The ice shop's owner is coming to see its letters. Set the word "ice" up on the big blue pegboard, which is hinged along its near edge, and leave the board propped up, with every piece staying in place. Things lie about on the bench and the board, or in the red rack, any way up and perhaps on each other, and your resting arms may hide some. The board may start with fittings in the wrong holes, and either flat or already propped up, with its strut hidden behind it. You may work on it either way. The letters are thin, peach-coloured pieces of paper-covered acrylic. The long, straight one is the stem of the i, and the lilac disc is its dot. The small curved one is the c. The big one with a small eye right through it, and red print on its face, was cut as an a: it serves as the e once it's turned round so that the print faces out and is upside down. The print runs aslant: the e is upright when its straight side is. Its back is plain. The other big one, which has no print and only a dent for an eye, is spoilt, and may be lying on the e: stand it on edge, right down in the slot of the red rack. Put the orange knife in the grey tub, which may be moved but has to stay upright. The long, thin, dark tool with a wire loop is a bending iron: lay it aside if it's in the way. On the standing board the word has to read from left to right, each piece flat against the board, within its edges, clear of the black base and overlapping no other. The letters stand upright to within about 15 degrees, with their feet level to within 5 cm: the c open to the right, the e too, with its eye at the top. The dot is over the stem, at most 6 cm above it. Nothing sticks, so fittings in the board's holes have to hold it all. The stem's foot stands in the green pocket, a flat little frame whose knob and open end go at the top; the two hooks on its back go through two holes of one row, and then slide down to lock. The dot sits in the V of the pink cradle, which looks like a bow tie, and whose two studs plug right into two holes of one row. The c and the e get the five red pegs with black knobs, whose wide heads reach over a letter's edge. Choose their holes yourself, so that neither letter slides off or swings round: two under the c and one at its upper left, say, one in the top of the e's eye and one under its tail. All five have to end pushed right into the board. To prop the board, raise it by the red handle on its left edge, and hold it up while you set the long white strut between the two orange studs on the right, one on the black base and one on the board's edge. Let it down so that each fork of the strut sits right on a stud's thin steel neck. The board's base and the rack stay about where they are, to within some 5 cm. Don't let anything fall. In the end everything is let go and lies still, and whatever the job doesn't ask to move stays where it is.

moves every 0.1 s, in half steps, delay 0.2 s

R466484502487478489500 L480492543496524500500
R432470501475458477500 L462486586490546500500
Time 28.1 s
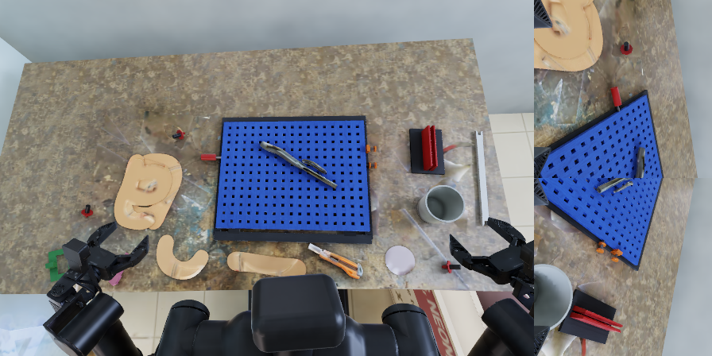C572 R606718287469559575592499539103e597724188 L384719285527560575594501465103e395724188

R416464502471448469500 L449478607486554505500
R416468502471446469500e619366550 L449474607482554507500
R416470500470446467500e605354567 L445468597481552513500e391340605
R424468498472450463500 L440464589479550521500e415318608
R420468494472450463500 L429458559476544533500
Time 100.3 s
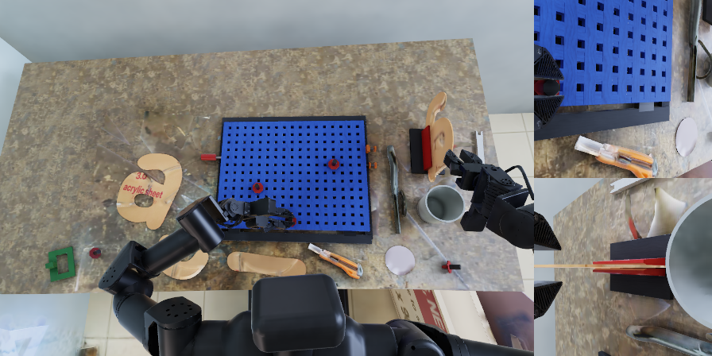C572 R614727339504570571400500506030e629671217 L495762295571570499499499400015e385717242

hold
L500502500
L498502500500500498490
L496504498500500496490
L494506498500500496490
L494506500
L496506500
L498506500
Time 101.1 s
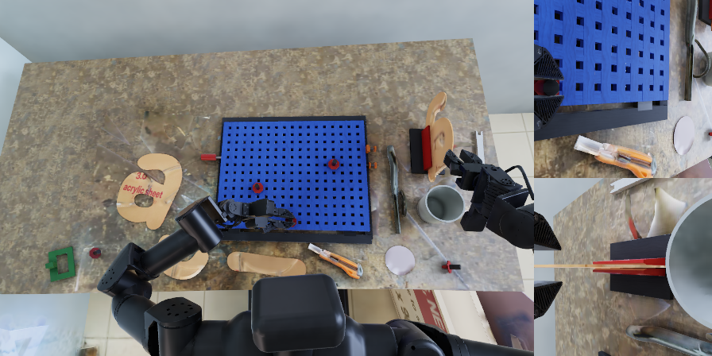C572 R614727339504570571400500506030e629671217 L495763295573569499498500400015e385717241

L498506500
L498506500
L498506500
L498506498
L498506498
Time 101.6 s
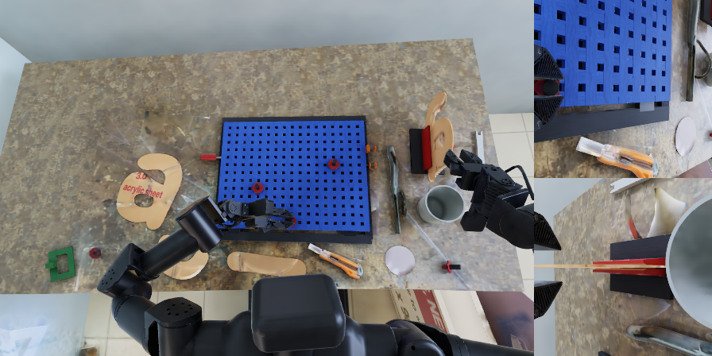C572 R614727339504570571400500506030e629671217 L495764295573569499498500400015e385717241

L498506500
L498506500
L500506500
L500506498
L498506500
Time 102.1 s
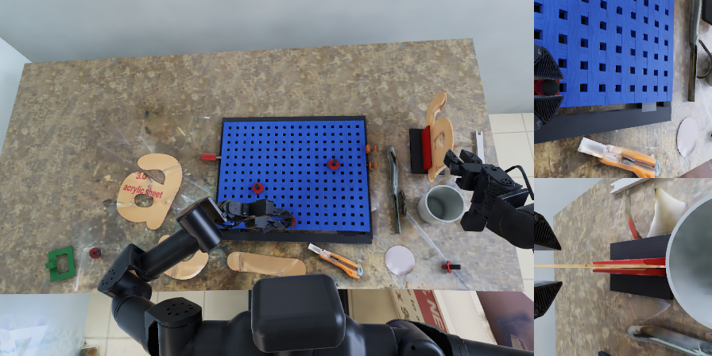C572 R614727339504570571400500506030e629671217 L495765295573569499498500400015e385717240

L498506500
L498508500
L498508498
L498508498
L498506500
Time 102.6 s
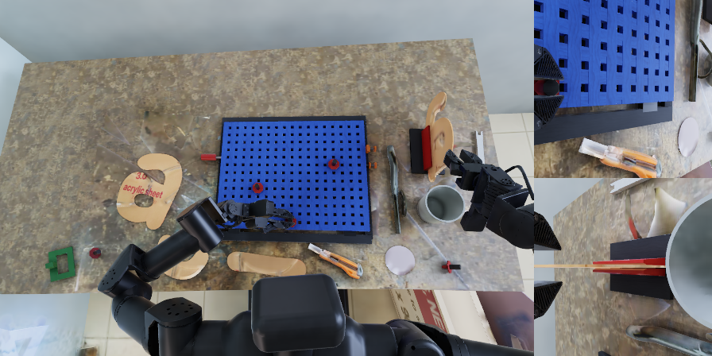C572 R614727339504570571400500506030e629671217 L495766295573568499498500400015e385718240

L498506500
L498508500
L498508498
L498508498
L498508500
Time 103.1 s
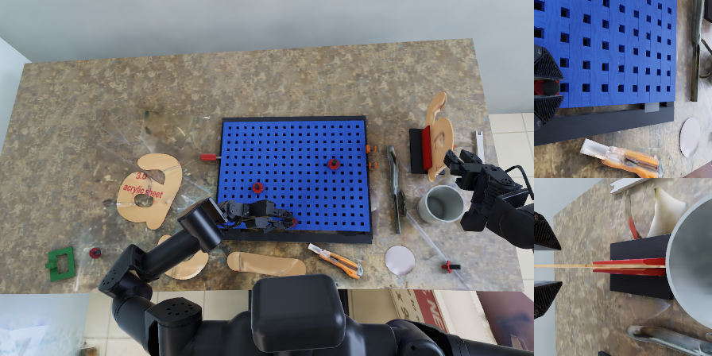C572 R614727339504570571400500506030e629671217 L495767295573568499498500400015e385718240

L498508500
L498508498
L498508498
L498510498
L500500500
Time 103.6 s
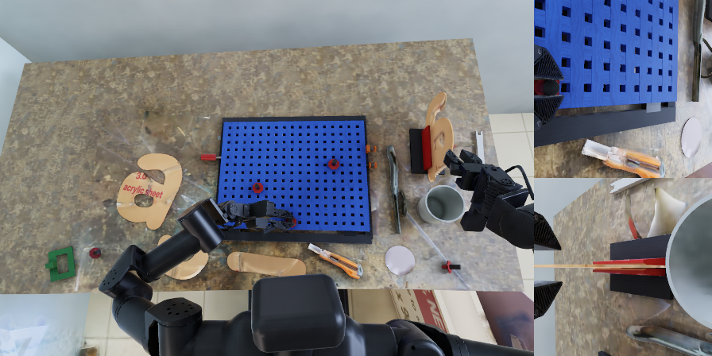C572 R614727339504570571400500506030e629671217 L495768295573568499498500400015e385718240

hold
hold
hold
hold
L498506498
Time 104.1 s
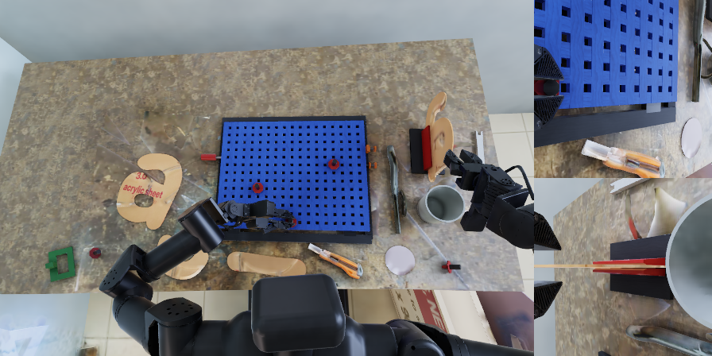C572 R614727339504570571400500506030e629671217 L495768295573569499498500400015e385718240

L496512496
L496510496
L496510496
L496510496498500502522
L496510496498500502522
L496508498498500502519
L496504500498498500508
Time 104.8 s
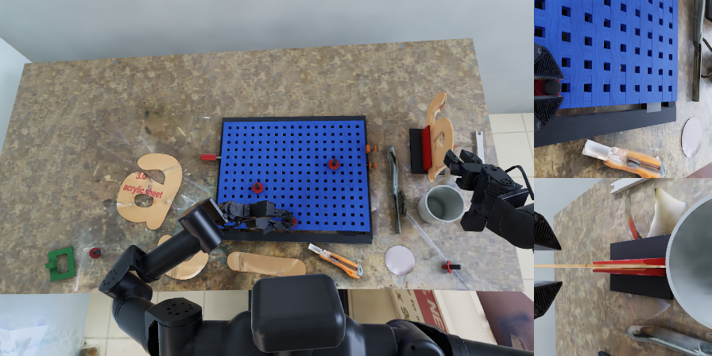C572 R614727339504570571400500506030e629671217 L495768295573568498498500400028e385718239

L498504500
hold
hold
hold
hold
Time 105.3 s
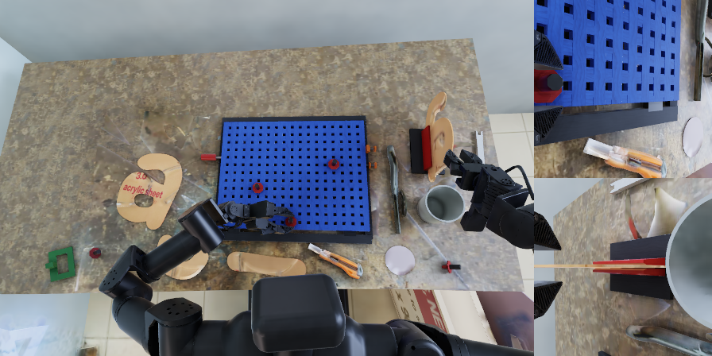C572 R614727339504570571400500506030e629671217 L495769294573568498498499400035e384717239

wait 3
L486486501
L474472503502500500500
L460462504502502502507
L452460500502504504507
L424466498501504514505
L400472495499506524500
L378480496500506532500
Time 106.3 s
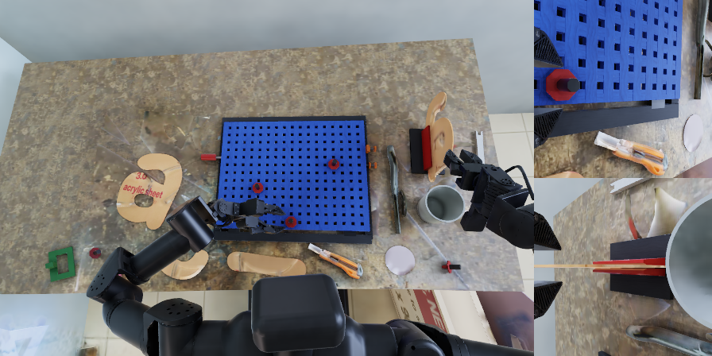C572 R614727339504570571400500506030e629671217 L484762294570571496497498400041e379710237

L368482494500504534500e461426476
L361490493498502536500e465426470
L365496484496500534500
L363500482496498534500
L361500485496498536500
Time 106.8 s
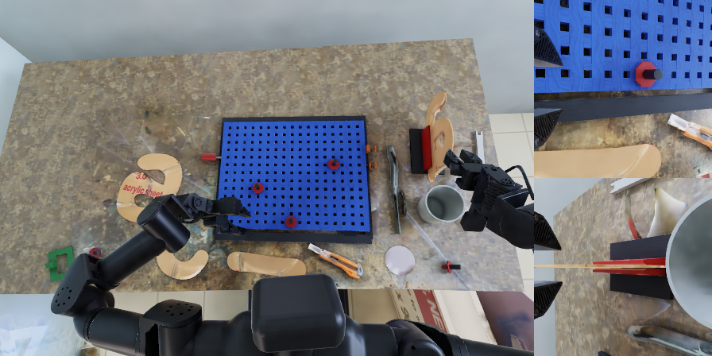C572 R614727339504570571400500506030e629671217 L448760291544589491496492400041e369690231

L363502480496498536500
L365502480496498536500
L361504477496496536500
L365504476496494534500
L361504475498494534500
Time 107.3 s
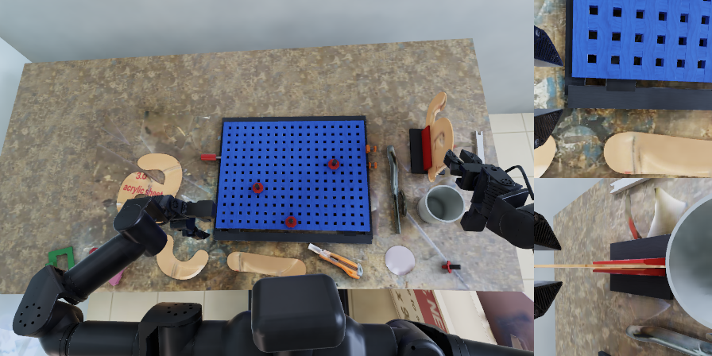C572 R614727339504570571400500506030e629671217 L417761287518598489502489401041e366672225

L363504474498496534500e509410486
L362502470498494534500e514414491
L364502466496494534500
L364502466498496532500
L366502468500496532500
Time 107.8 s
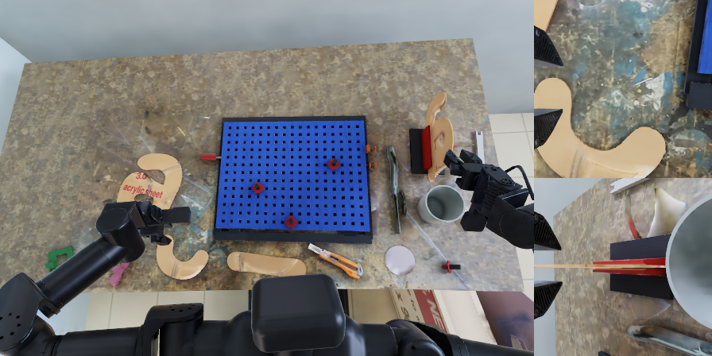C572 R614727339504570571400500506030e629671217 L383762281489599489511490401041e367654221

L366500466500494532500
L368502466499496530500
L366502464501496530500
L370502462501496530500
L374504462501498528500
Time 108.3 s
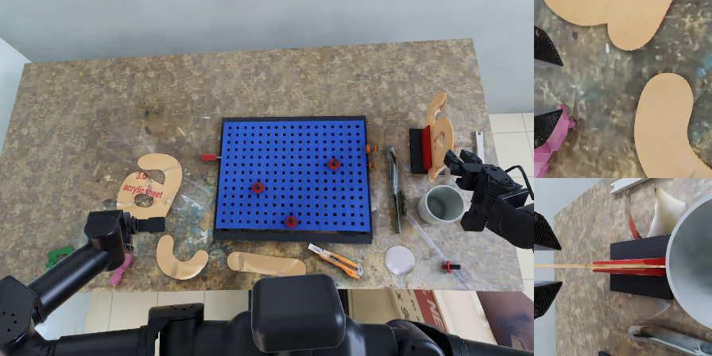C572 R614727339504570571400500506030e629671217 L349762275463592490516496401041e369645220

L380506464501500526500
L431504473499498514500
L479504487
hold
L506502502e502494508
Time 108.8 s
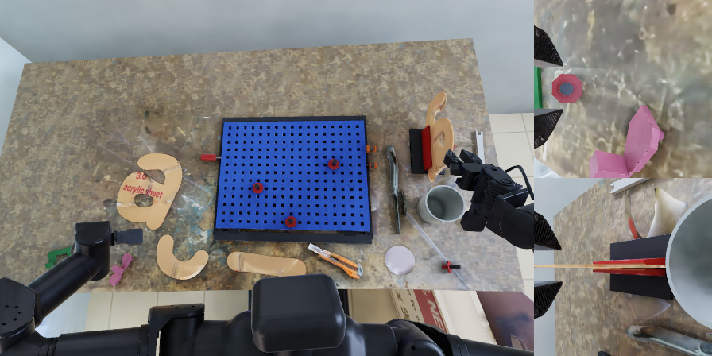C572 R614727339504570571400500506030e629671217 L326763269448585490518500402041e370644220

L506500502e502494506
hold
hold
hold
hold
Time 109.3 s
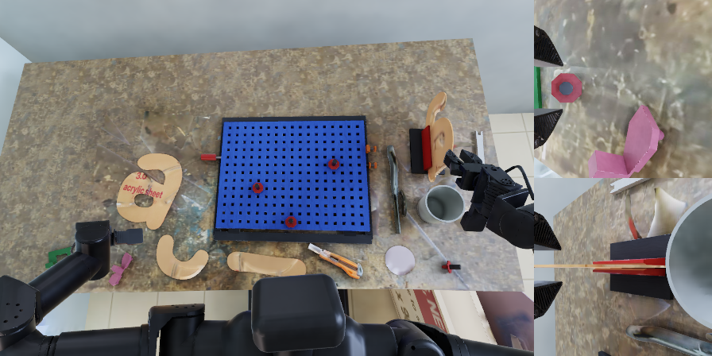C572 R614727339504570571400500506030e629671217 L327763269448585490518500402041e370645221

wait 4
L484524499
L468548498
L470554491
L479544489
L486530493
L490522494
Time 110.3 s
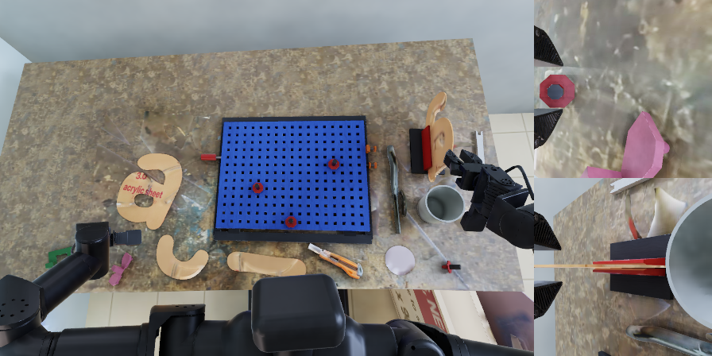C572 R614727339504570571400500506030e629671217 L322771269448585491518500402041e368650222

L496514496500500500460
L498508498500500500460
L500504498500500500468
L500502498500498500487
L500502498500498500487
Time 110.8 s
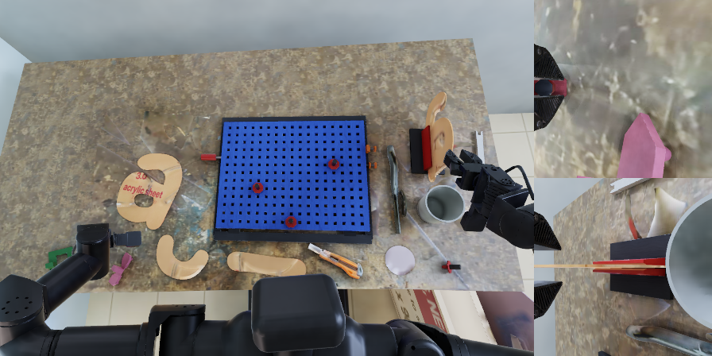C572 R614727339504570571400500506030e629671217 L320773268448585491518500402015e368651222

L500502498500500500487
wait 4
L502474498
L502446498
L529426513494504496490
L563428523488510491490
L598442537487516485490
L612452539485518483490
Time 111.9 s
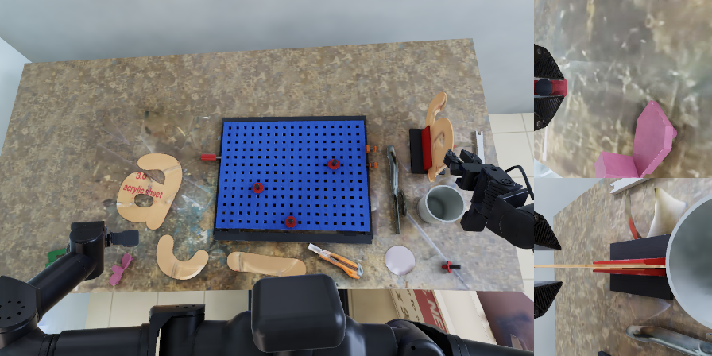C572 R614727339504570571400500506030e629671217 L327763269451586487515494401015e370644222

L622464538483520481490
L624470538483522479490
L628478536485522479490
L628484536487522479490
L632490532487522479490
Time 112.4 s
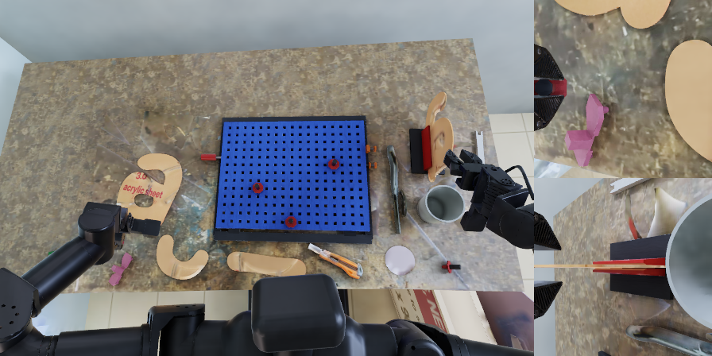C572 R614727339504570571400500506030e629671217 L357754277464591481496478403015e372640224

L634492530489522476490
L635494528491524476490
L635496526493522476490
L635498522493522474490
L635500518493520474490
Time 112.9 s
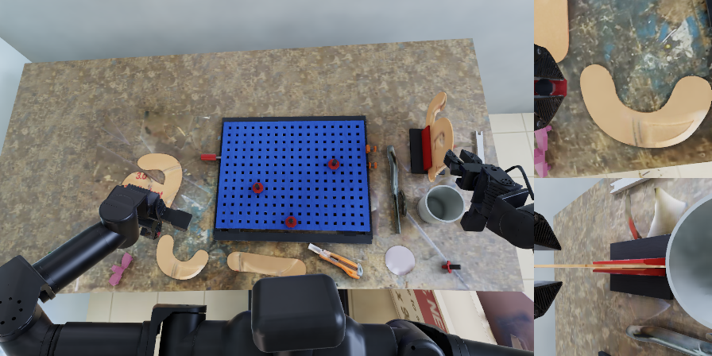C572 R614727339504570571400500506030e629671217 L390750284477595478472472408015e371647232

L635504516493520476490
L633504514493522476490
L629506512495522478490
L627506516497520478490e538498574
L629510514497520478490e540506574
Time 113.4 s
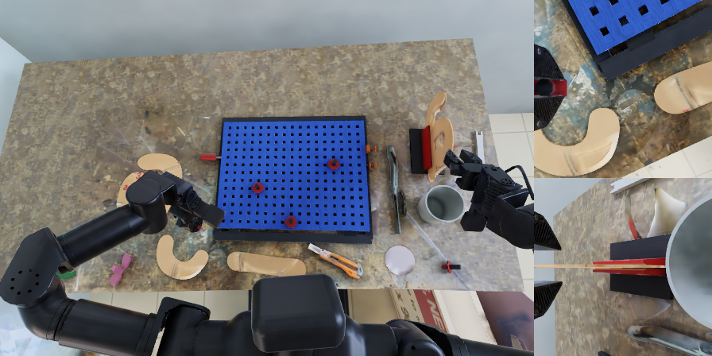C572 R614727339504570571400500506030e629671217 L424750289495597476451477416015e375650247

L631516514497518476490
L629522512499518476490
L629528512501516476490
L616532507499514478490
L604534505499512482490
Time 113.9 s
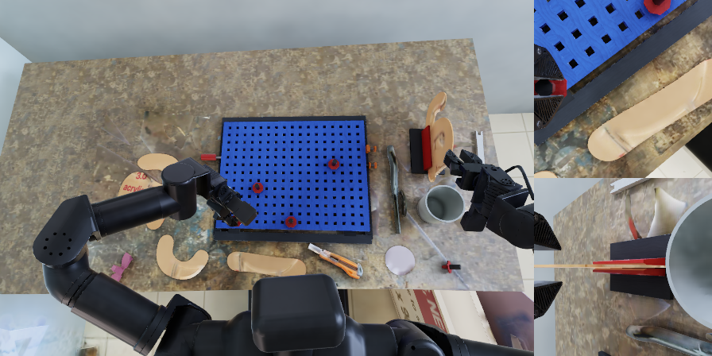C572 R614727339504570571400500506030e629671217 L457753294513596476435490425015e386651264

L592536506501510484490
L586534502501510484490e538542542
L552532500500506490490e523538527
L522532499
L506520500
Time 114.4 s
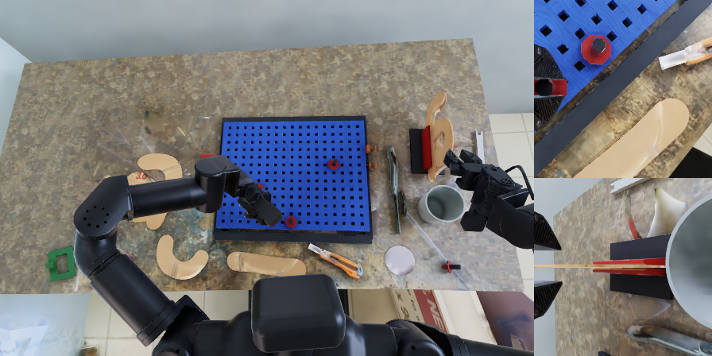C572 R614727339504570571400500506030e629671217 L478761295524594476428500431015e396657276

L502508500
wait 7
L502500500
L502500498
L502502498
L500504498
L500506498
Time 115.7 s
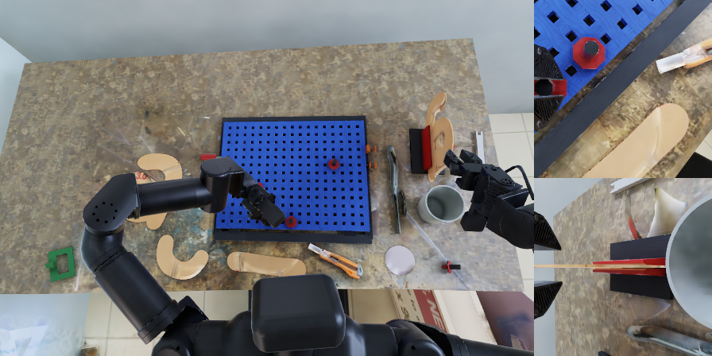C572 R614727339504570571400500506030e629671217 L479764295524594475428501431015e397659277

L500506500
L500506500
L498506500
L498506498
L498504498
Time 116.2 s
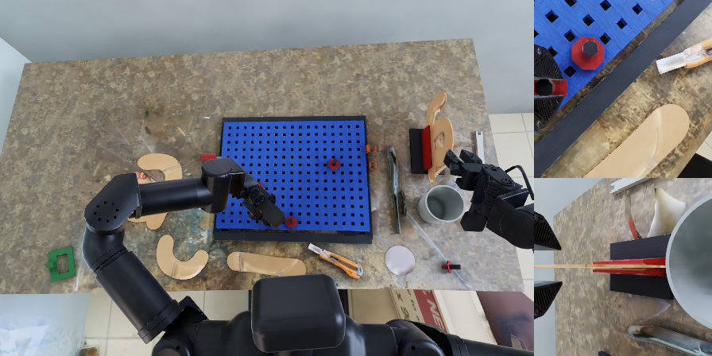C572 R614727339504570571400500506030e629671217 L479765295524594475428501431015e397660278

L500504500
L500506500
L500506500
L498506498
L498506498
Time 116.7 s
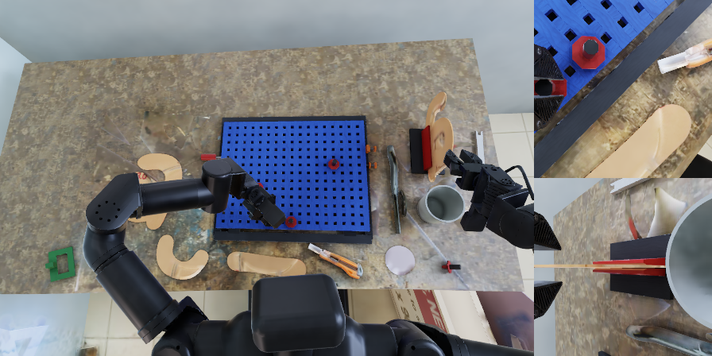C572 R614727339504570571400500506030e629671217 L479766295524594475428500431015e398661278

L498506500
L500506500
L500506500
L500506500
L498504500
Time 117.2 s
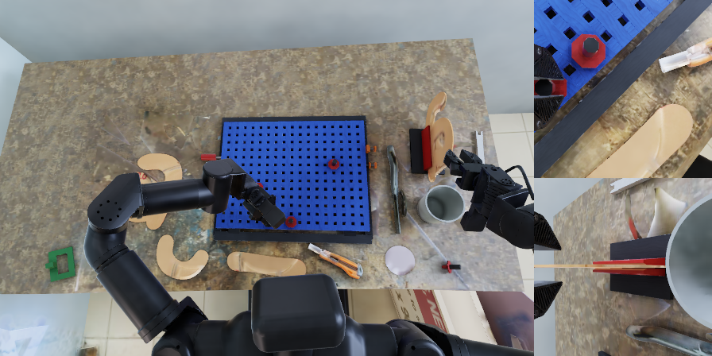C572 R614727339504570571400500506030e629671217 L479767295524594475428500431015e398661278

L498504500
L500504500
L500506500
L500506500
L498506500
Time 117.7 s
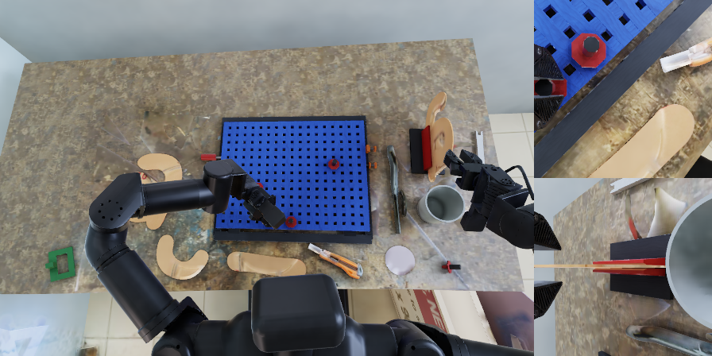C572 R614727339504570571400500506030e629671217 L479768295524594475428500431015e398662278

L498506500
L498506500
L500506500
L500500500
hold
